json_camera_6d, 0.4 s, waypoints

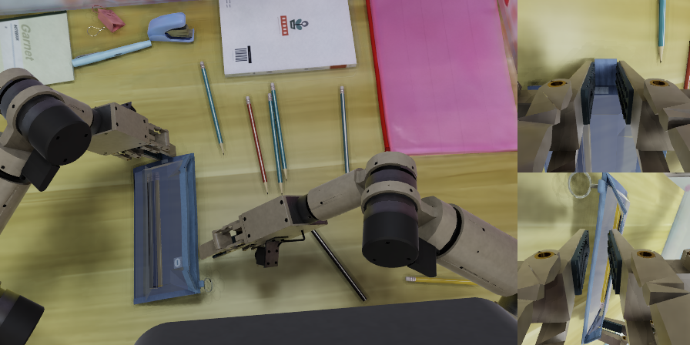R -67 114 834, -70 36 61, -67 -5 -74, 15. L -157 -34 926, 39 18 90, 91 -21 -35, 17. Camera 901, 0 -34 -94
{"right": {"position": [-0.067, 0.114, 0.834], "rotation": [0.242, 0.930, -0.276, -0.667, -0.047, -0.743], "gripper": 0.015}, "left": {"position": [-0.157, -0.034, 0.926], "rotation": [-0.127, -0.960, 0.250, 0.912, -0.212, -0.351], "gripper": 0.017}}

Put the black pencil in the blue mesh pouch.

{"right": {"position": [-0.016, 0.109, 0.813], "rotation": [0.287, 0.914, -0.287, -0.716, 0.006, -0.698], "gripper": 0.022}, "left": {"position": [-0.157, -0.027, 0.920], "rotation": [-0.128, -0.960, 0.250, 0.912, -0.213, -0.350], "gripper": 0.000}}
